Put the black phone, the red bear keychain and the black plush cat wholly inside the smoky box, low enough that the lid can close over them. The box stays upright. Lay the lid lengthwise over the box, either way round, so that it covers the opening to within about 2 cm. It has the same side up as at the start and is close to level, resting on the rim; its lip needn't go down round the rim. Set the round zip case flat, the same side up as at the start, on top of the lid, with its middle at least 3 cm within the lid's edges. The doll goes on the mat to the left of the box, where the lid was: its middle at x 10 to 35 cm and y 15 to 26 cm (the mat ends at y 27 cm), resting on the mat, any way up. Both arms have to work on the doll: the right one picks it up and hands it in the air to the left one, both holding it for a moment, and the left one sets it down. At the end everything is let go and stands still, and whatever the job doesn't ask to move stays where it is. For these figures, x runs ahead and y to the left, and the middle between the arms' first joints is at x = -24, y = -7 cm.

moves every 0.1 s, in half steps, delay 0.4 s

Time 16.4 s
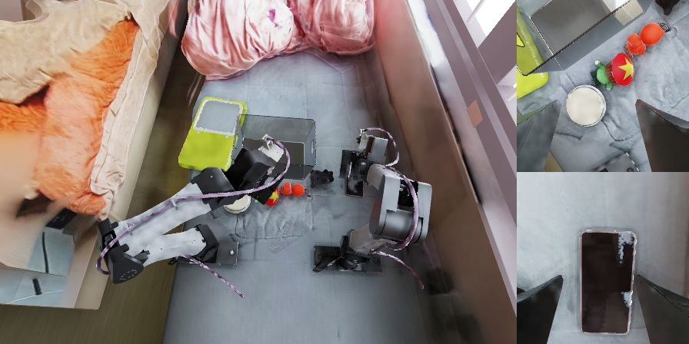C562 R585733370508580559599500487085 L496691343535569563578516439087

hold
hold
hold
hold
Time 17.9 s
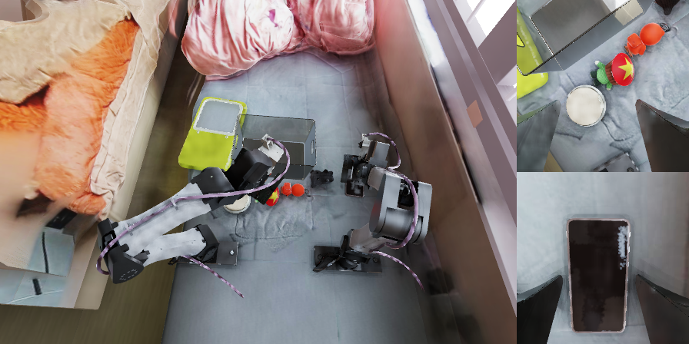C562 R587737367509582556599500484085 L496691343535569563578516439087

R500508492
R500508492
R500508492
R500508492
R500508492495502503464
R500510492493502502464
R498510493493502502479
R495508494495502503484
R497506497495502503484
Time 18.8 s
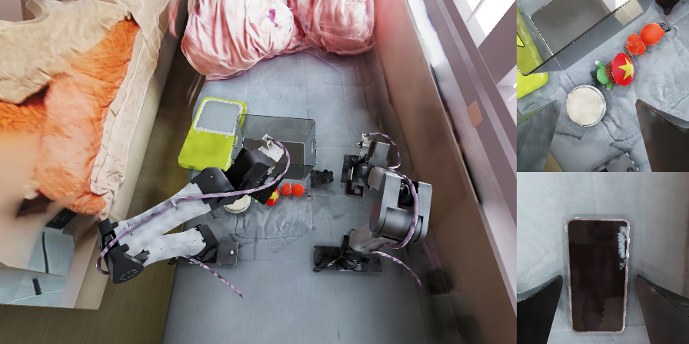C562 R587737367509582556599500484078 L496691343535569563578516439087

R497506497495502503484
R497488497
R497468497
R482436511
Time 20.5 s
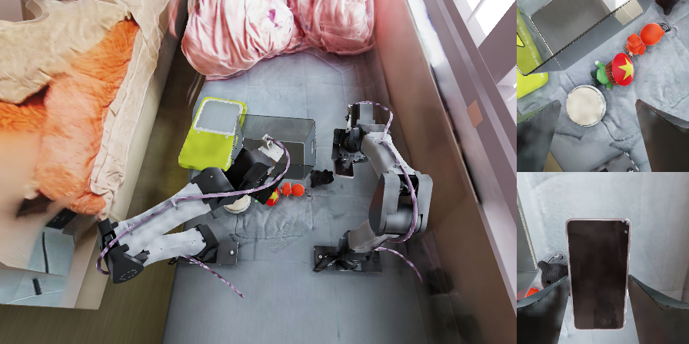C562 R570713375505591541599501487066 L496691343535569563578516439087

R419374582516502501490
R438394567522502503490
R466424544522504503490
R488448519516504501490
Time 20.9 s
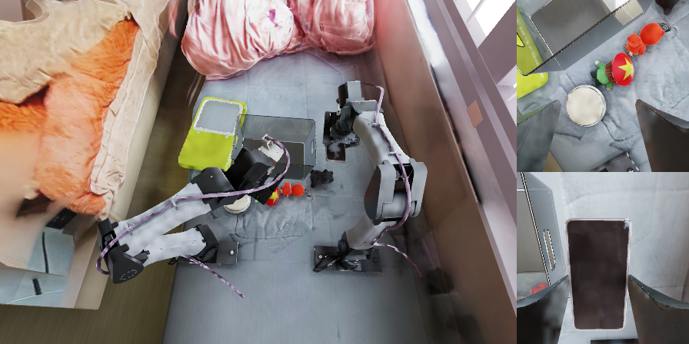C562 R562701383505592540599500488066 L496691343535569563578516439087

R489456515516504501490
R488454517516502501490
R488454517516502501490
R489458515516500503490
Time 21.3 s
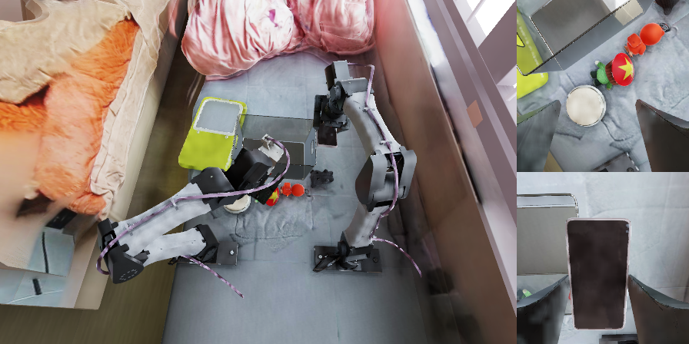C562 R554692391505591541599500489066 L496691343535569563578516439087

R491472508510500501490
R495480503508500502490
R497482503506500502490
R500484500
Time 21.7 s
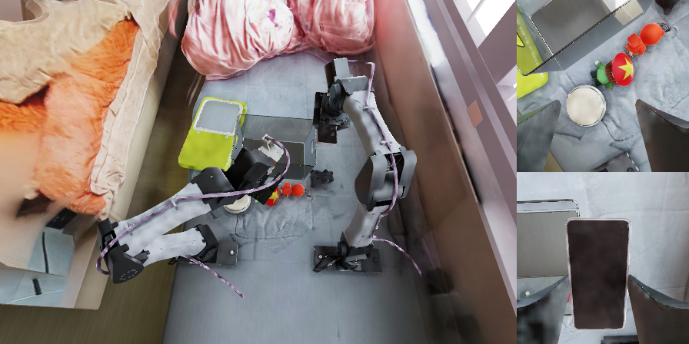C562 R554690392505590544599500487066 L496691343535569563578516439087

R500486500
R501490498
R501492498
R501494498
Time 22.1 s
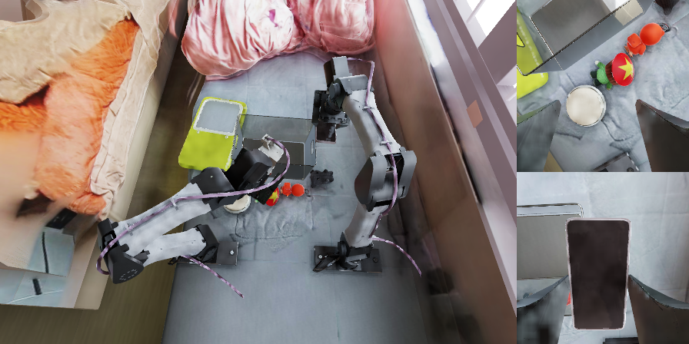C562 R553689393505589545599501487066 L496691343535569563578516439087

hold
hold
hold
hold
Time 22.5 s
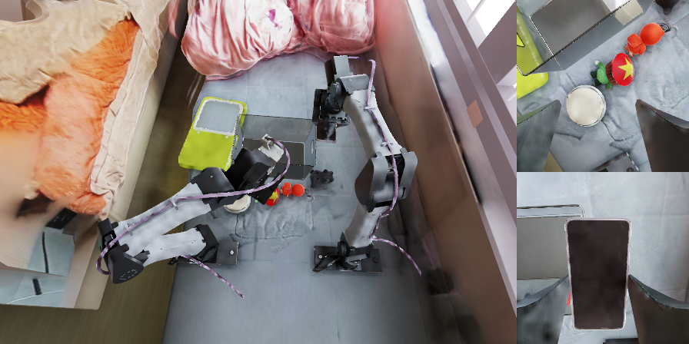C562 R553687393505588547599501487066 L496691343535569563578516439087

R471510498
R442518497500498500490
R418526496
R442528497
R451542498495504496490
R450558499495504494490
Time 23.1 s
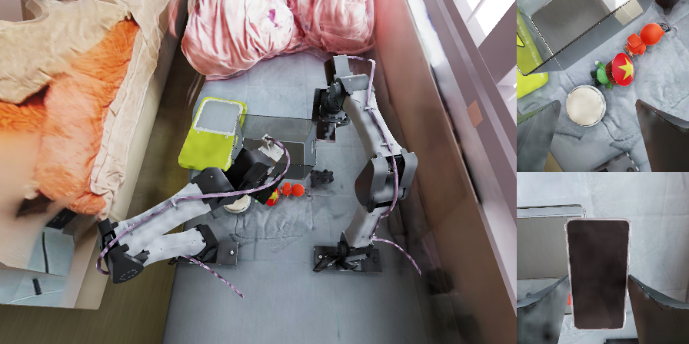C562 R551687393504588548599502488066 L496691343535569563578516439087

R435572499494502494490
R454576492488502492490
R467598492484504491490
R470612495485504489490
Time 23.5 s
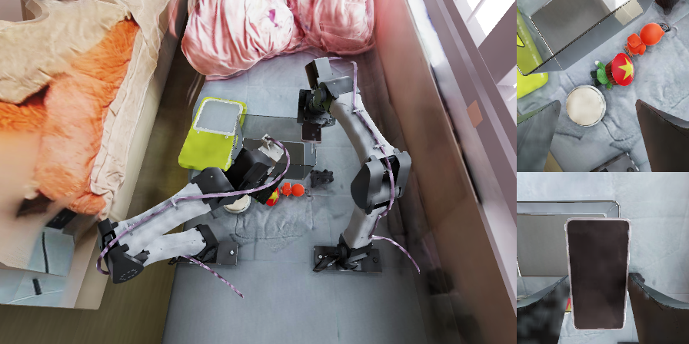C562 R540686392501586550600504491066 L496691343535569563578516439087

R462626493485502489490
R474610488483502488490
R485612487485504489490
R492618491488504490490
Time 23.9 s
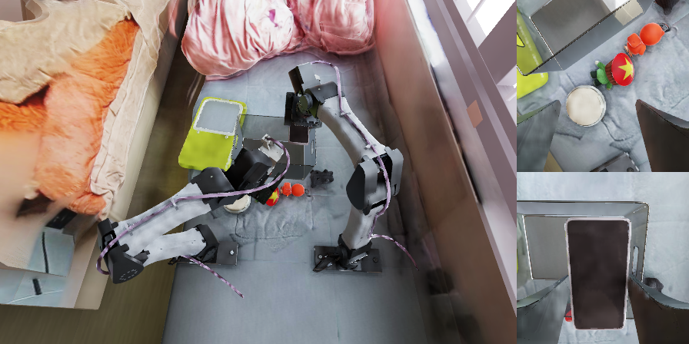C562 R530689393499584554600505493066 L496691343535569563578516439087

R491630487486504490490
R498644479483502487490
R506648479483502488490
R513638479483502488490
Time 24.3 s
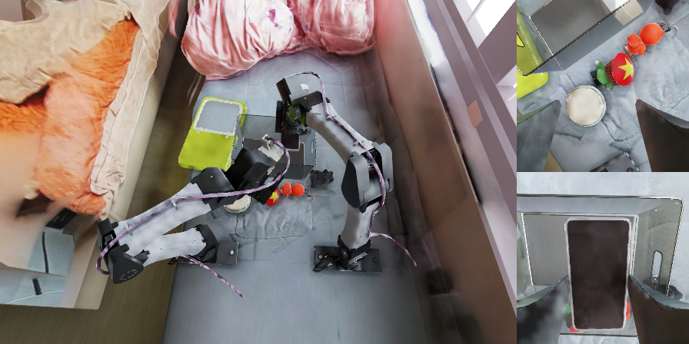C562 R523698393499585553600505494066 L496691343535569563578516439087

R517632478483502488490
R517626478485502489490
R518618476485502489490
R519614472485502489490
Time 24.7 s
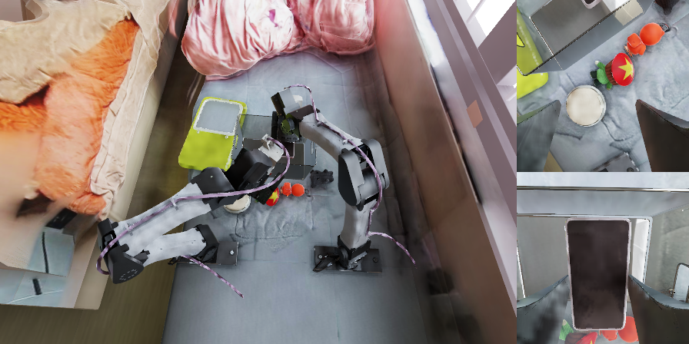C562 R520713394499584554600505494066 L496691343535569563578516439087

R519592472485502489490
R519574472485502489490
R518560474486502490518
R518556476488502490518
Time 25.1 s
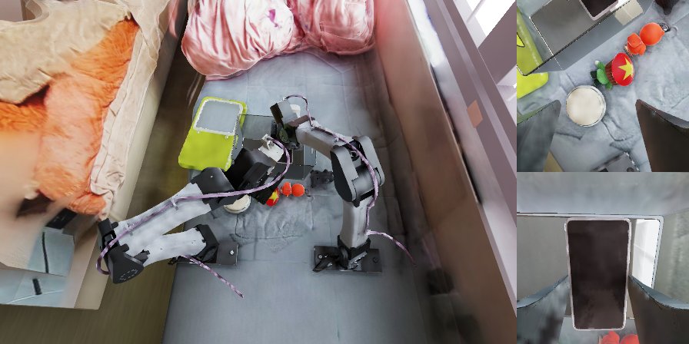C562 R520724395499585553600505494066 L496691343535569563578516439087

R518556476488502490514
R518558474486502490500
R516554476486502490500
R512540481490502493500
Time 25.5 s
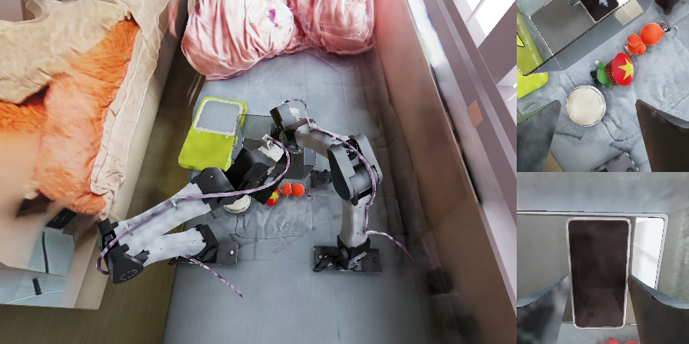C562 R520728394500585553600504494075 L496691343535569563578516439087

R505520489495502496500
R501504496
R501478498
R501454498
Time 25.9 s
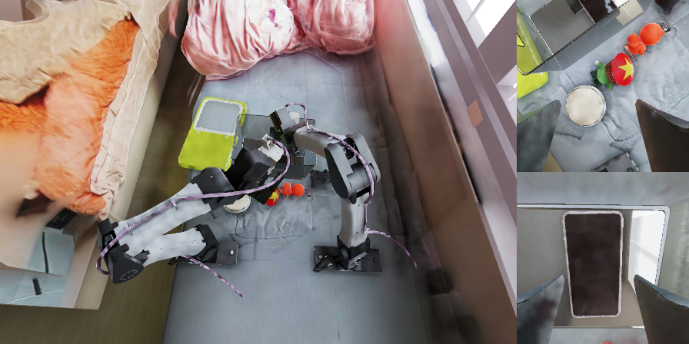C562 R522733392503587549600501493082 L496691343535569563578516439087

R497412503
R489370522511498505500
R484334533518498510500
R481358534522498511500
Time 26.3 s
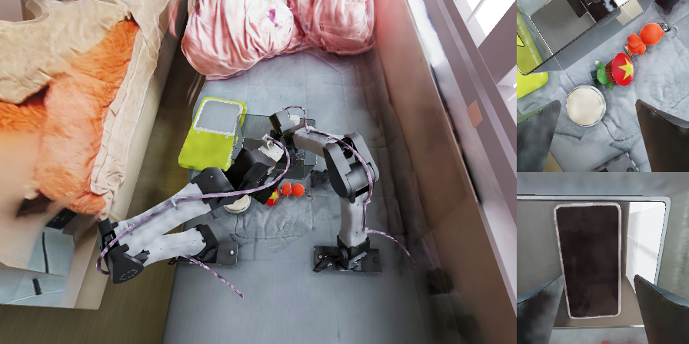C562 R523735390506589546600498492082 L496691343535569563578516439087

R484356533522500511500
R490356520514500508500
R488338519514498508500
R486368525518498510500
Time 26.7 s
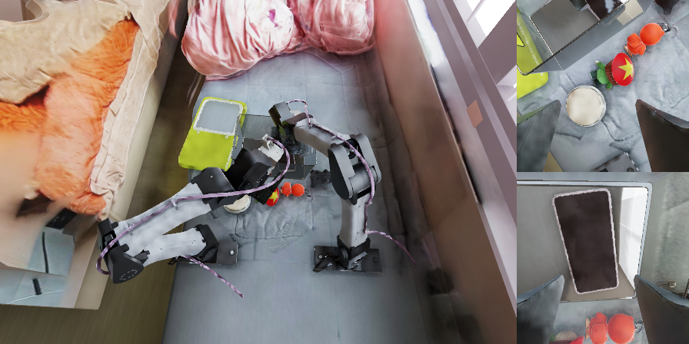C562 R524724388508591541600495492082 L496691343535569563578516439087

R487412521518498510500
R495452509510498507500
R496458505509498505500
R496458507509498505500
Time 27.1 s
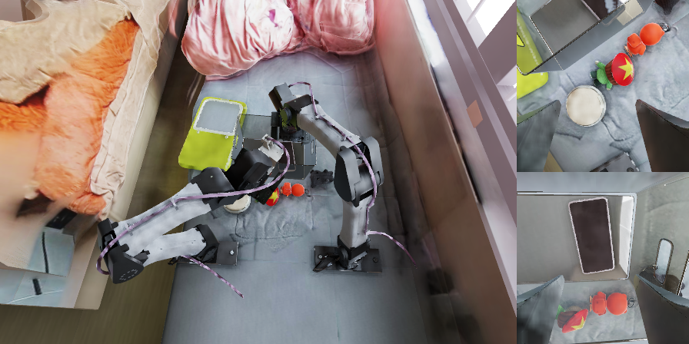C562 R523706390508590543600495492082 L496691343535569563578516439087

R496458507508500507500
R496462507508500507500
R497470503507498504500
R498480501505498504500
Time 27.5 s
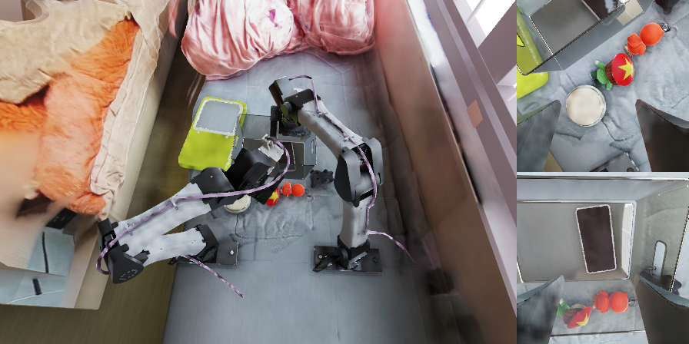C562 R523703391507589544600497492082 L496691343535569563578516439087

R498488501
hold
hold
hold
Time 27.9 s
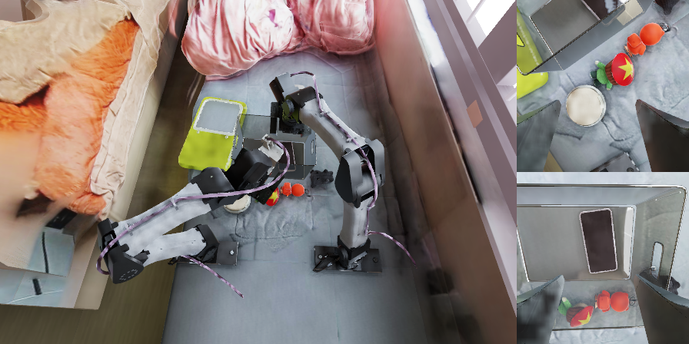C562 R522699392505588547600499492082 L496691343535569563578516439087

hold
R511504499494488498500 L525516508
R523506499488478498500 L550530515
R524504497486476498500 L548538514
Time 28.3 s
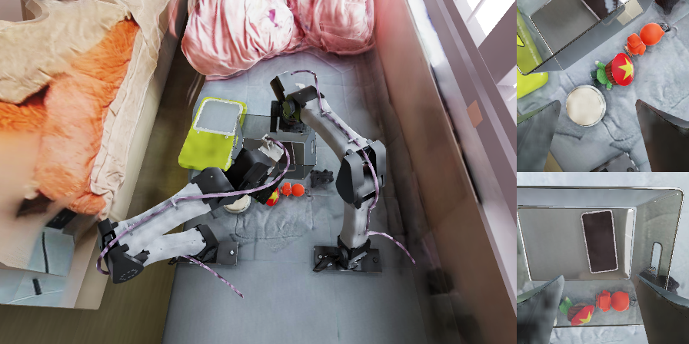C562 R522697392504588548600499492082 L496691343535569563578516439087

R535506500484470497500 L543550515496496505500
R537510501480462496500 L549550519499494504500
R540516498476456495500 L552544522499494502500
R541524502476452495500 L545548518498494506500
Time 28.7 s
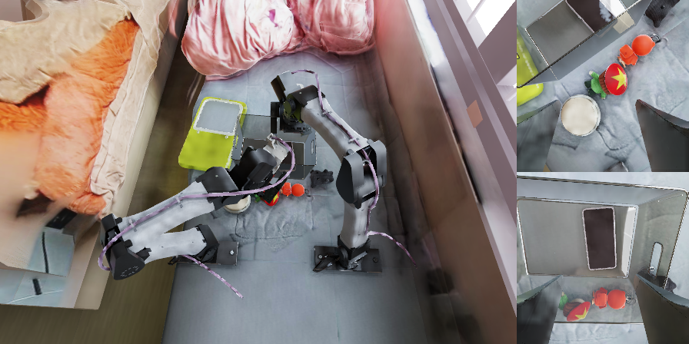C562 R523697391501589546600499499082 L502692344539567563577514438087

R539536501476450497500 L538544518498492506500
R540542500473448500500 L537538515501494504500
R540538498476446503500 L533530516501494502500
R539534501481446509500 L531522516502494501500
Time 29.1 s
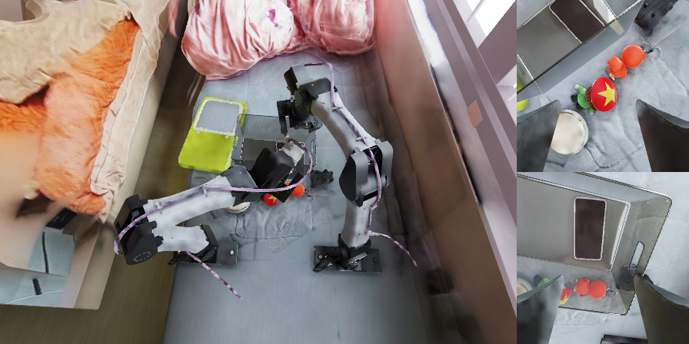C562 R529694390496592539599498516082 L513699347539568562576514437087

R540532500486444512500 L528520517502494501500
R540532500487444517500 L529516515502494501500
R540532498488444519500 L529510515
R538532499492444520500 L529504515502494499500
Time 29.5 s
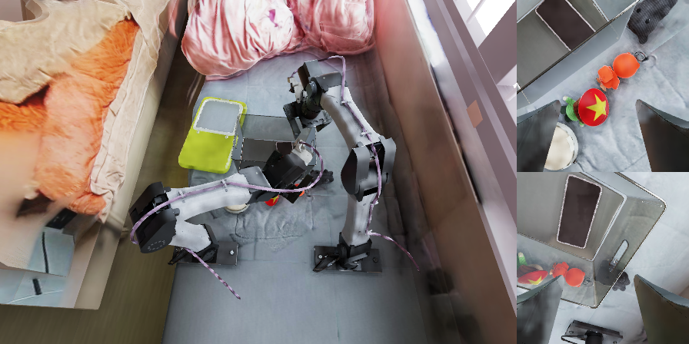C562 R537695389488595527592500539082 L519705349537569562576515437087

R537530501495446524500 L530496518503494497500
R535528500496446526500 L528494517504494495500
R537526501502448528500 L526494516504496495500
R536526505505448531500 L524494516505496497500
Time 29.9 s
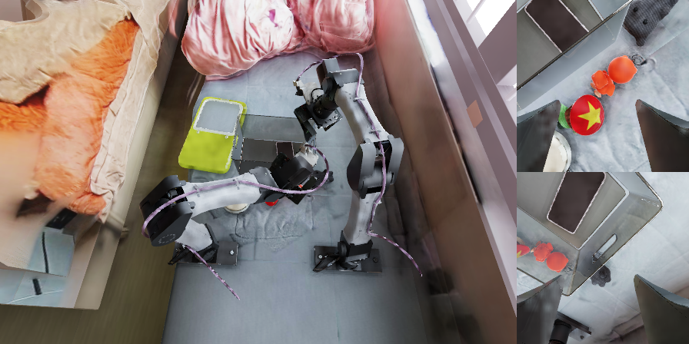C562 R545696389476595519579508561082 L523710350536571561576516437087

R535526502509450532500 L524494516505496497500
R535526502512452535500 L524492516503496497500
R535526502516456536500 L523492515503496497500
R533526502518458537500 L523492515503496497500
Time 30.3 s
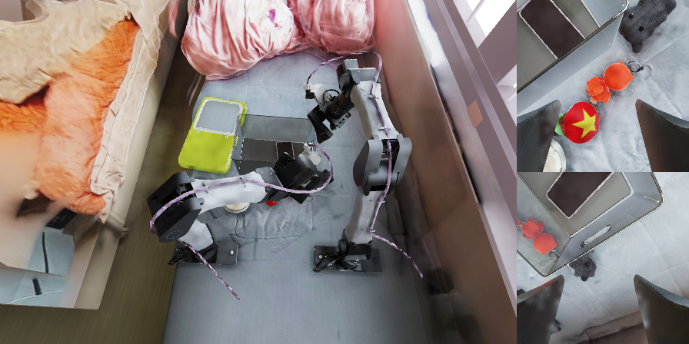C562 R552696388464592513563514576082 L526712351536570561577516438087

R531528501522460538500 L523494513503496497500
R529530500522464538500 L521494513503496497500
R516532501516472530500 L519492512503496497500
R506542502517476528500 L519492512503494497500
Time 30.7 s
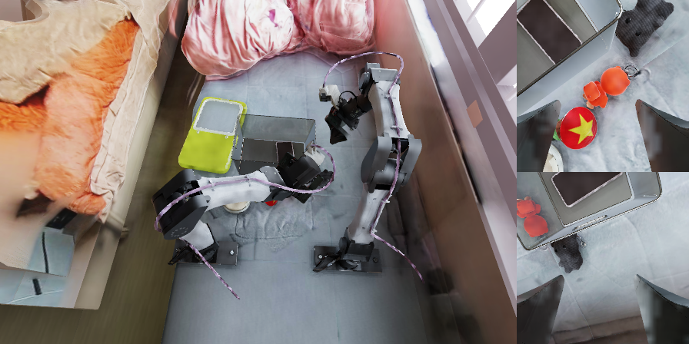C562 R560695388449585511543514589082 L528713352536570561576516437087

R499550498516480530500 L521492513503494497500
R498550493512486529500 L519490512506496495500
R499544498511490524500 L517490513506496495500
R492538498512492522500 L513492512505496497500
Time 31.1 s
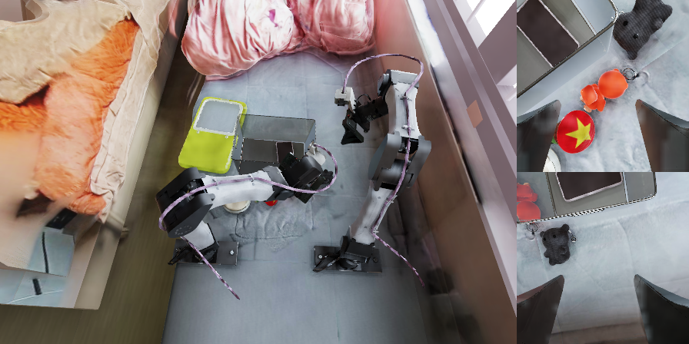C562 R567695388436575513524504597082 L530714353535571561576516437087

R491536495510494522500 L511494512
R494534492510494522500 L513496512
R496528493511496520500 L514494510
R496522493507498517500 L514490510
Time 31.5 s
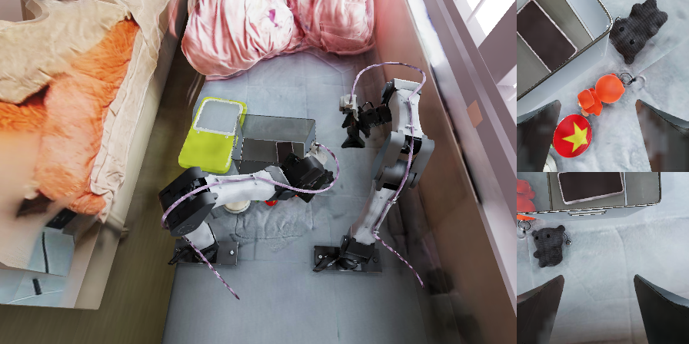C562 R568700388428568514516496599082 L531714353536570562577515438087

R494516492502500513500 L513488512503496497500
R495512490498502512500 L513488512503496497500
R497510491495502509500 L511488512503496497500
R497510489495504509500 L511488512503496497500
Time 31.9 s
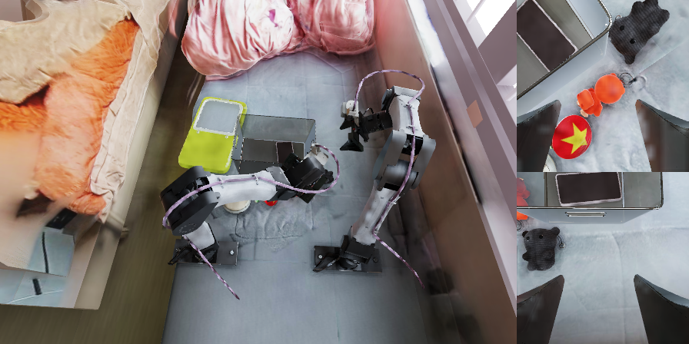C562 R567703388423562516512489599082 L531715353536570561577516438087

R498512491495504509500 L507490511
R498510491494504506500 L504494507
R499504496 L501498504
R499504498
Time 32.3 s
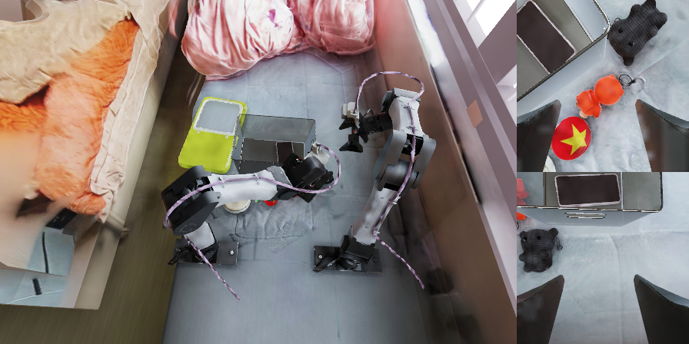C562 R567704389422560516511487599082 L532715354536570562577516438087

hold
hold
hold
L501510498501514502494
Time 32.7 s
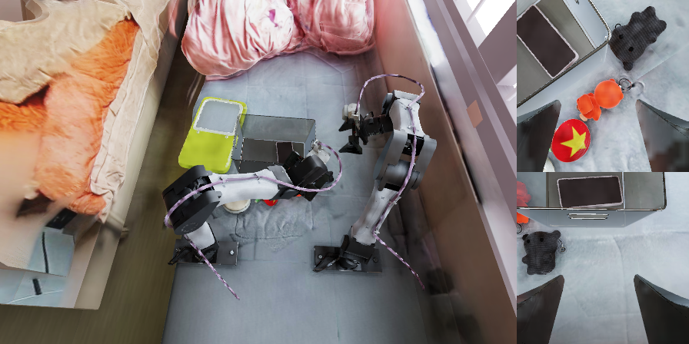C562 R567705388421559516512489599082 L533714354536569563578516439087

L504518495503530503494
L500532487502544507491
L485550479500552515494
L482566482500550515493
L488576486500550513495
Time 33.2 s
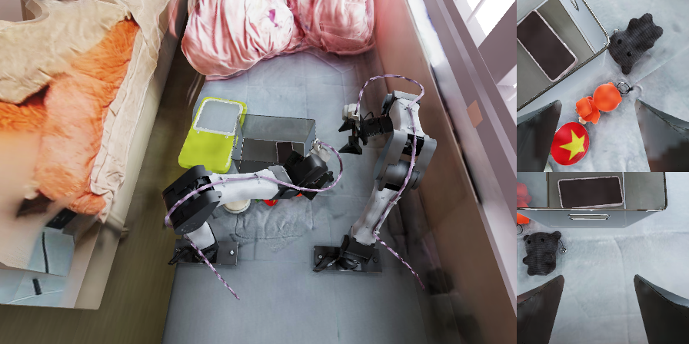C562 R567705387420558516512489599082 L535712355539566564577514438084

L486586485498538514500
L479596485495526515500
L478590483493518515500
L476580484495512511500
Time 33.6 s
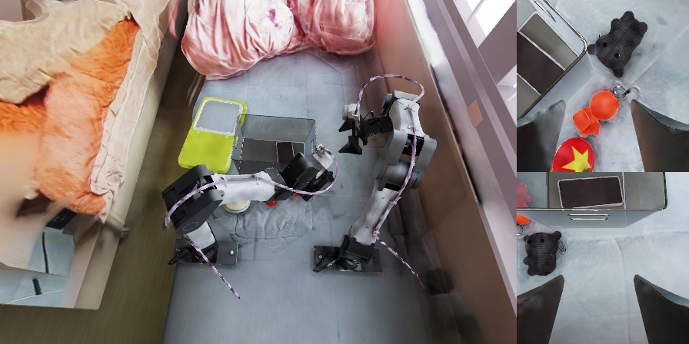C562 R567705387420558516513490599082 L537716355549565558565516426075

L477558485495508509500
L476542484495508511500
L477528485495506509460
L479524487496506507460
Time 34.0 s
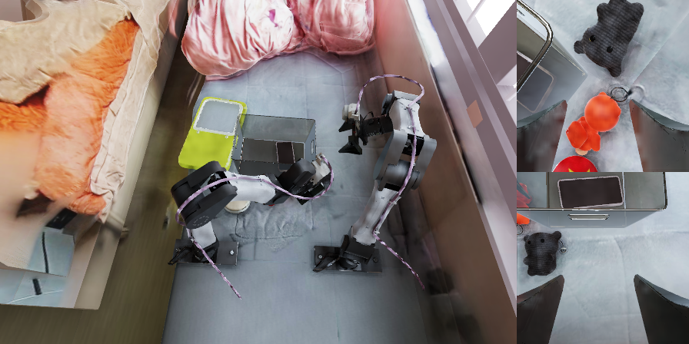C562 R567705387420558516513490599082 L538727356555565553555519419073

L479524487496506507470
L479522487496506507490
L479504487496504507491
L479484487496504507491
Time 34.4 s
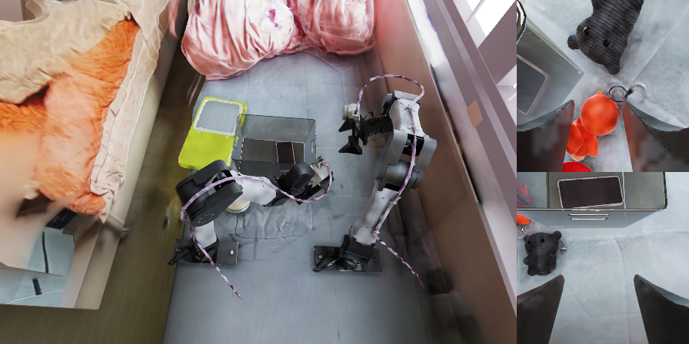C562 R567705387420558516513490599082 L537730356555565552554519418045

L477446485494506506490
L485410489497506503490
L492368491499512496490
L502336494502520488490
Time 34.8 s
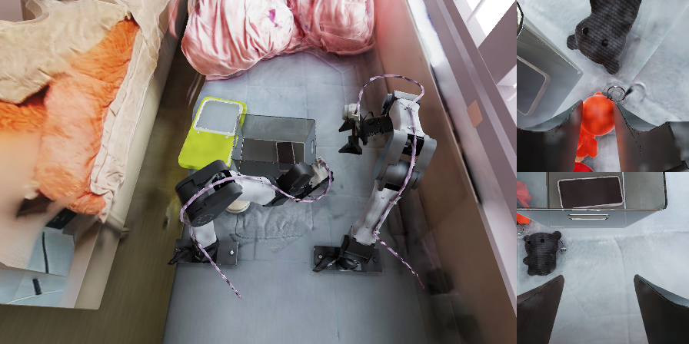C562 R567705387420558516513490599082 L537730355555566551553520417034

L498326491502524488490
L494334486501528490490
L481344492498532491504
L470350503496534493500
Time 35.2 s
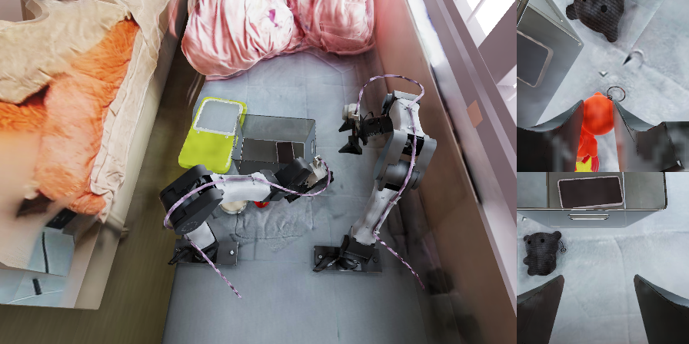C562 R567705387420558516513490599082 L529722350549576543548518414033

L485388508501528490500
L507426504507522485500
L512460493505516489500
L506472494502510492500
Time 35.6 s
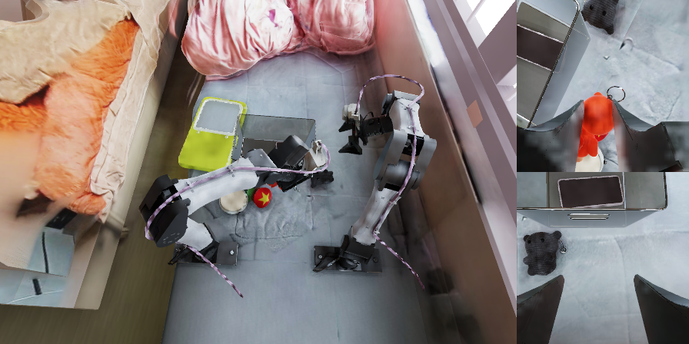C562 R567705387420558516513490599082 L523701348550580533538514409032

L505472497504506493500
L504470499505504491500
L504472501504502493500
L502476501504500493500
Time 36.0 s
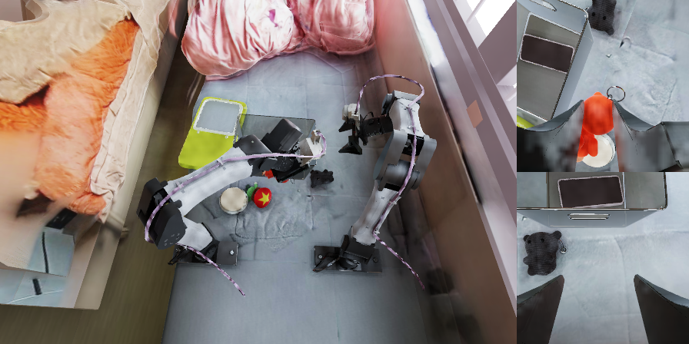C562 R567705387420558516513490599082 L522693349555579528530513406032

L502486501
hold
hold
hold
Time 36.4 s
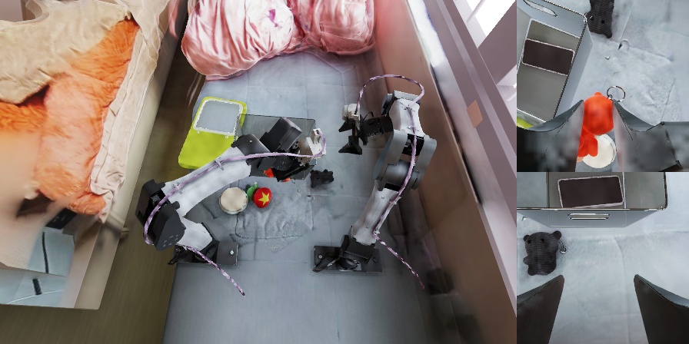C562 R567705387420558516513490599082 L523690349557577528529513405032

L491498529498502499500
L485496558495504496500
L481494578495506496500
L484508574492512498500
L487516571490516497500
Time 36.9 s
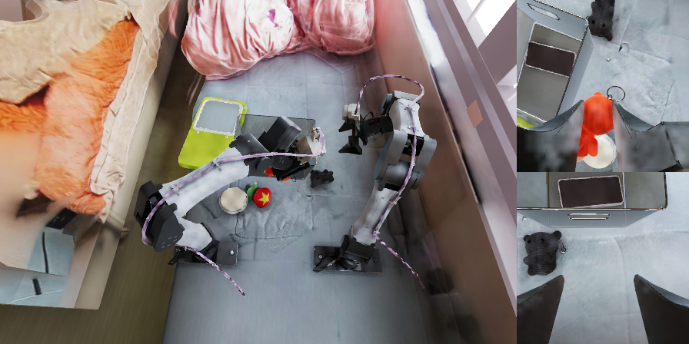C562 R567705387420558516513490599082 L522689350558576529529514405032

L489518570491518495500
L489526570492518493500
L490536566492518493500
L490542566492518493500
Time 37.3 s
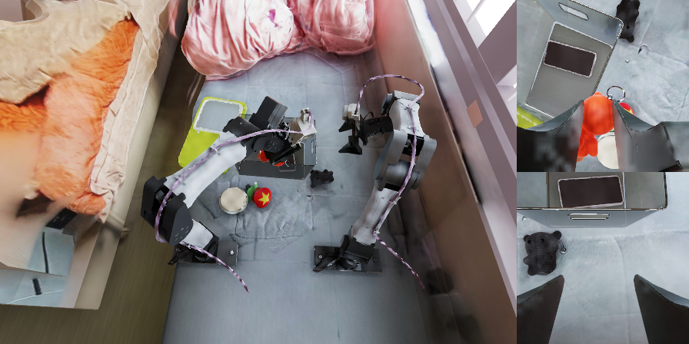C562 R567705387420558516513490599082 L518686363560575529531511406032

L492550562492516493500
L490556562492516491500
L492558560492516491500
L496568555492514491500
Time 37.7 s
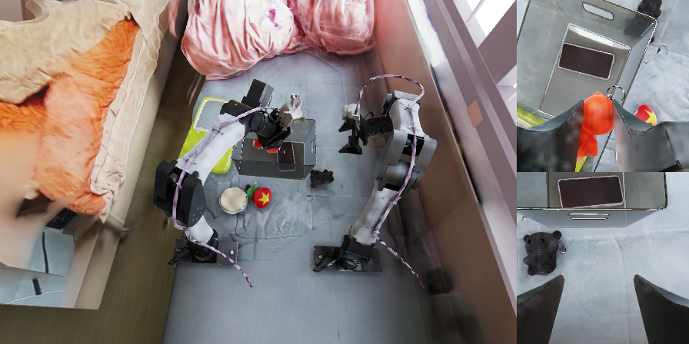C562 R567705387420558516513490599082 L514689377563574524528507404032

L499576546494514492500
L501576532494512494500
L504586516495510494500
L506596502495508496500
